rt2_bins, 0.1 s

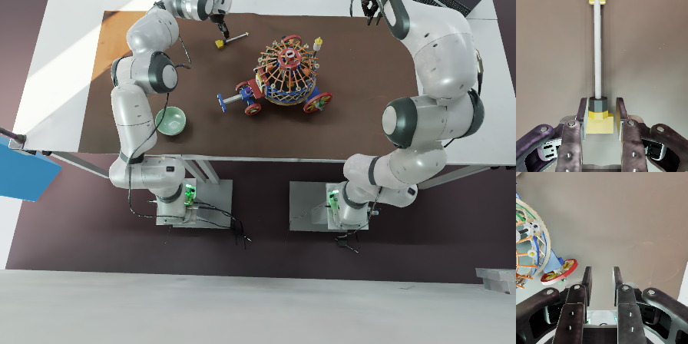R 543 -371 375, -2 -5 -100, 2 -100 5, 24. L 753 201 64, 7 -19 -98, -88 -48 3, 31. Camera -219 11 1142, 25 1 -97, 3 -100 0

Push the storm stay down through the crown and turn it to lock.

0 128 128 128 128 128 128 188 128 127 128 128 128 128 166
